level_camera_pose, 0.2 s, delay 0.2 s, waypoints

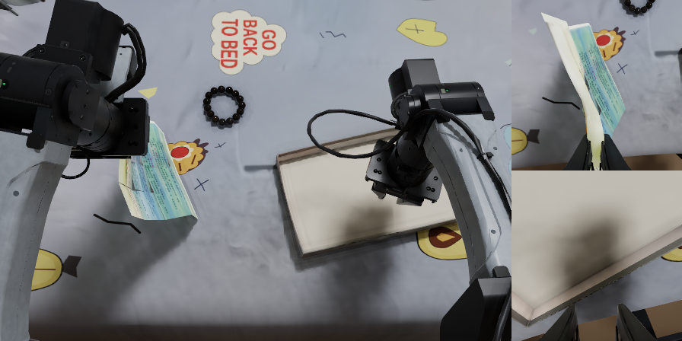R 215 720 299, 0 100 -1, 94 0 -35, 26. L -170 569 313, 2 94 35, 100 -2 -1, 8. Camera 873, 0 91 43, 100 0 0
R554680325500600499594500465026 L458642328502594535600498499008

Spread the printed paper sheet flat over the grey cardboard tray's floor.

R546681325500600499595500468026 L452644327501594533600499499000
